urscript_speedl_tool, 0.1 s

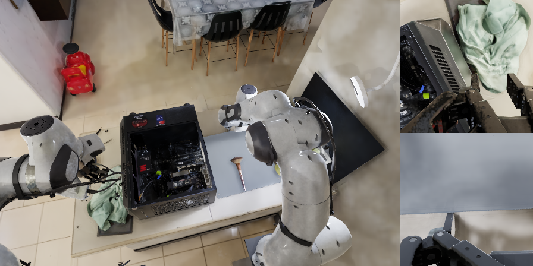R 206 1042 687, -1 100 7, -97 0 -22, 88. L -360 748 276, 0 100 0, -99 0 16, 36. Camera 1041, 0 85 53, 100 0 0

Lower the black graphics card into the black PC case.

speedl(in_tool([0.059, 0.010, -0.003, 0.02, -0.03, 0.07]), a=5) # right
rq_move(0) # right
speedl(in_tool([0.000, 0.000, 0.000, 0.00, 0.00, 0.00]), a=5) # left
rq_move(152) # left
